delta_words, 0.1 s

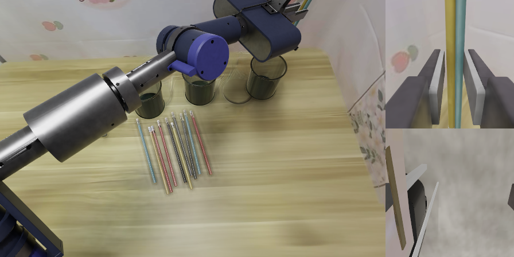R 536 496 92, -1 100 1, 100 1 2, 90. L 211 393 461, 80 27 54, 55 2 -83, 14. Camera 629, -2 90 44, 100 2 0

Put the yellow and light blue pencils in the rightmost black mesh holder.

R right 2 down 1 tipaway 0 close 1 L left 10 down 30 near 3 tipnear 1 close 5
